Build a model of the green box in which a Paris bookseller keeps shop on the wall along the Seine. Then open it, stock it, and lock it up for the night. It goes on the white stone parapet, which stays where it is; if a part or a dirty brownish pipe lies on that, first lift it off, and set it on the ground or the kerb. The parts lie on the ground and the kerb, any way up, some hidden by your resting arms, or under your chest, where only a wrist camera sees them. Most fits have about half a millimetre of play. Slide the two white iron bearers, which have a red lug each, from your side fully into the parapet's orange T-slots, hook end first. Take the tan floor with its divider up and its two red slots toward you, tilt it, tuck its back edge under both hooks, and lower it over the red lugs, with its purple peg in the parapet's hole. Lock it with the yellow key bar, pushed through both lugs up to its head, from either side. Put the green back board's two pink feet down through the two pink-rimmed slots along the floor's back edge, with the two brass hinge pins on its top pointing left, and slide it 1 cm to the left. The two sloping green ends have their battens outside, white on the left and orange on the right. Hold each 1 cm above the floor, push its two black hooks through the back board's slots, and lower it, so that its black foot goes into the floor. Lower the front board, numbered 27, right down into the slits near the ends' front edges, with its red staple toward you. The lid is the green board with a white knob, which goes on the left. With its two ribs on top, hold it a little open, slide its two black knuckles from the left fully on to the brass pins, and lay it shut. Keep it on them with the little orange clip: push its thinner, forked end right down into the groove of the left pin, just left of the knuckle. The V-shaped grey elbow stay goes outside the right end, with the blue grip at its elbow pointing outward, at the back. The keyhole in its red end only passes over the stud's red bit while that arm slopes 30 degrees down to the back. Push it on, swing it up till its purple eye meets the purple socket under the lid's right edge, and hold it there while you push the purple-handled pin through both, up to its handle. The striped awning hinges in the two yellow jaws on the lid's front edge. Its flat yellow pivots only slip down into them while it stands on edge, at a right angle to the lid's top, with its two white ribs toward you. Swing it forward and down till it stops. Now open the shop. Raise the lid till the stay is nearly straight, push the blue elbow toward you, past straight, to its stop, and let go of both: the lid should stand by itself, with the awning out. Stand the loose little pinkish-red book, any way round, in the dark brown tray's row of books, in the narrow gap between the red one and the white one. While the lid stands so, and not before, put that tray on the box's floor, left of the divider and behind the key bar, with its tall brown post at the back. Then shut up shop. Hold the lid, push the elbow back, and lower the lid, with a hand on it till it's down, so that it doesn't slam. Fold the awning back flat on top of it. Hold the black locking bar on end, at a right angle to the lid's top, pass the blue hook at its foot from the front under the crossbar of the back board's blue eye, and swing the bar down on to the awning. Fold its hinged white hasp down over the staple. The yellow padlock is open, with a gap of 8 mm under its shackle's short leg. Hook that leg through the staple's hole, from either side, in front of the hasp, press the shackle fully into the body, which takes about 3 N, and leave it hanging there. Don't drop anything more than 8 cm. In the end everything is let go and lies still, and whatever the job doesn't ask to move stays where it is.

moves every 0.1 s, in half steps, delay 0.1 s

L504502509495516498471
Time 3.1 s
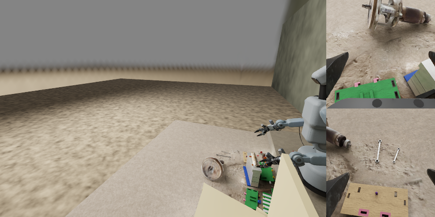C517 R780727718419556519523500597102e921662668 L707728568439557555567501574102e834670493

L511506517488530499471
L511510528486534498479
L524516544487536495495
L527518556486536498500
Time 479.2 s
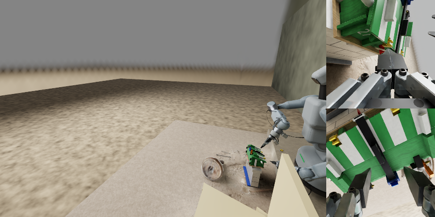C517 R747719626454588514435477428046e808635699 L752736591464522591532411534000e829660480

R526498521478532500500 L480488445489508532500
R536504527478532500500 L482488449489508532500
R543506528477532498500e583546533 L481486452490506534500
R550510534478532500500e612568528 L483488457489506532500
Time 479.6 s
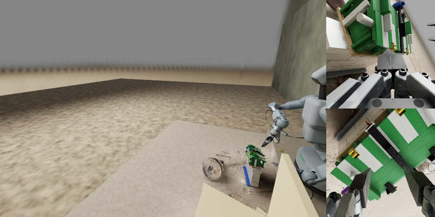C517 R753720630457590510422469446046e818639705 L749734582464520591552423537000e826656477

R554514534478532500500 L484488459488508530500
R540512523486520498500 L487490473494504519500
R536512525486518498500 L489492477495504518500
R543512533483524502500e614538505 L492490475493506526500
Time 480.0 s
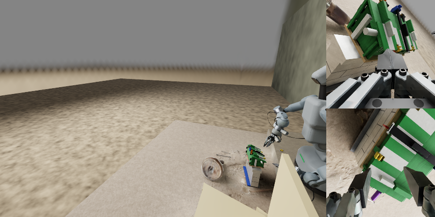C517 R763723636460591505413464466046e839650709 L747731576465519592567436539000e825653474

R545514534487522500500e606534499 L487494473493504521500
R547516528486520498500 L489492478494504519500
R547516537485524501500 L489492478494506523500
R549518541487524500500e609504496 L488490479494506523500
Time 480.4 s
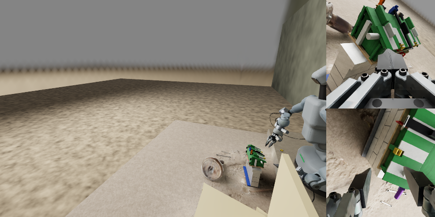C517 R773726642461592501409462483046e859654710 L746730572466517592578450538000e824651473

R552518537486522498500 L489494481493504521500
R552520539486522498500 L489492483493504521500
R556520546487522500500e604474494 L489494483493504521500
R533512531494514501500e575494486 L489494487495502513500e509504505
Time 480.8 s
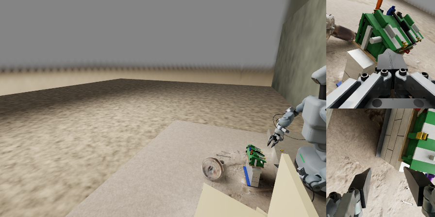C517 R784730649462592497407462502046e879652710 L745728568467516593586465537000e824650473

R535514532493514499500 L490494489495502513500e514508506
R543516534489518501500 L492494488495504518500
R558524550490520498500 L489492487494504521500
R538516533493512499500e554472492 L491496491495502513500
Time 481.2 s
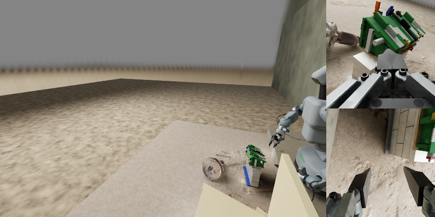C517 R793734654462592494408463515046e894646709 L744728566468516593591477535000e825651473

R535516536495514498500e551470491 L492494493496502515500e517512512
R545520542490520498500 L493494490494504521500e523518515
R557526552490520498500 L487492491494502521500
R540520541496512500500 L486492494496502515500
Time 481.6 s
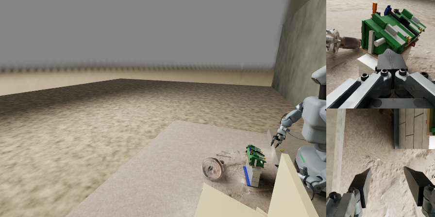C517 R802737660462592490410466529046e904637709 L744727565469516594594490533000e828653475

R542520540495512498500 L491494495496502515500
R548522543490518498500 L493496495494504519500e525524524
R558528556492520497500 L490494494494504521500e533530531
R540520541496512497500 L484492494498500514500
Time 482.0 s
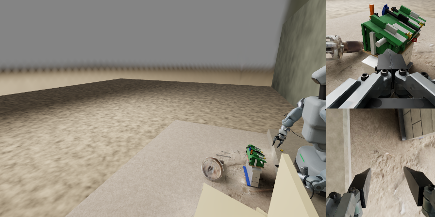C517 R812741666461591487414469541046e908624711 L745727564470516594596503530000e830655477

R542520540496512497500 L487494495499498507500
R545520542491516500500 L495496498e518516518
R562530554492518497500 L496496500e520520523
R542522540495512498500 L491494500
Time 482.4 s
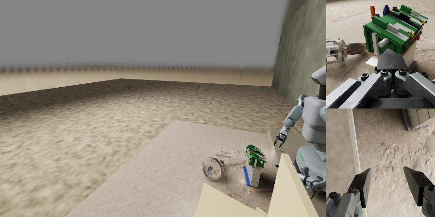C517 R821745672460590485419473552046e907613714 L744727564470515594595507530000e834659481

R542520540495512498500 L491492500
R548522543491516500500 L494496501e511516519
R564530553491518495500 L496496502e517520525
R546522540496512495500 L491494500
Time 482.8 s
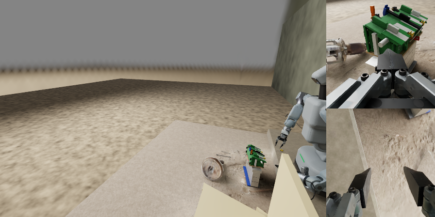C517 R830749679459589482426478563046e905606717 L744727564470515594595507529000e836661483

R543522539496510497500 L490494498
R547522542491516500500 L494496501
R562530554489518496500 L496496500e512516521
R545522542494512496500 L496496500e515520526
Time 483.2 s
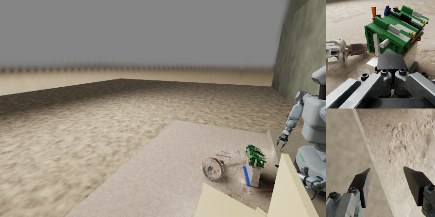C517 R839753685457588480433484572046e903603717 L744727564470515594595507530000e837663485

R545520542496512497500 L490494498
R548522543490516498500 L490494498
R562528554489520496500 L496496500
R543520542495512498500 L496496500e508512516
